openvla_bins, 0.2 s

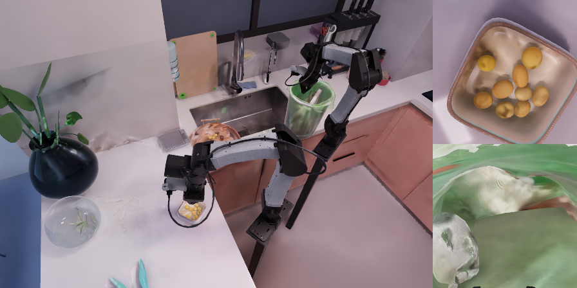R 443 -272 1346, -5 54 84, 66 -61 44, 20. L -88 191 938, -19 63 75, -3 -77 64, 29. Camera 969, 0 -65 -76

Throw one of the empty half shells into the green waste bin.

128 128 128 127 128 128 39 128 128 128 128 128 128 76
